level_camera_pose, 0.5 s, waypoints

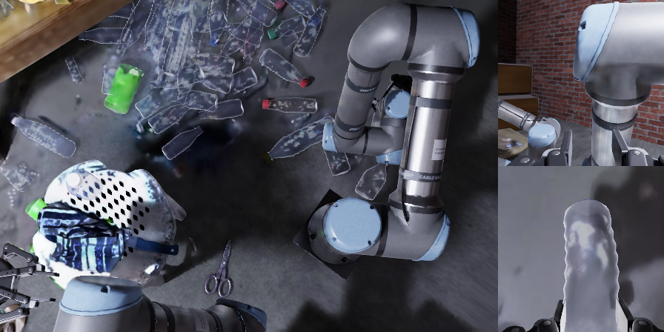R 414 1753 537, 10 97 22, 86 2 -51, 49. L -345 1055 9, 99 -8 -8, -8 -5 -100, 40. Camera 1844, 0 98 21, 100 0 0
R604938384510597522586502449049 L414764252599492492492495400040

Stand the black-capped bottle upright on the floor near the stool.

R586909369477596485589515457009
